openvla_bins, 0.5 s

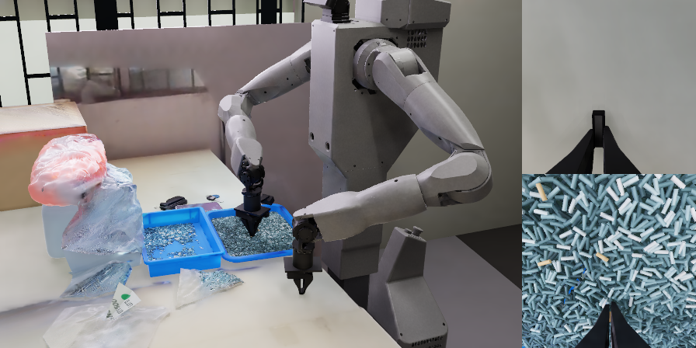R -27 196 1957, 1 93 37, 83 20 -52, 1. L 115 327 1661, 1 89 45, 100 -2 2, 8. Camera 890, 0 -94 -34

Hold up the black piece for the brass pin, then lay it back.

130 111 122 135 144 126 0 127 120 128 130 127 129 13
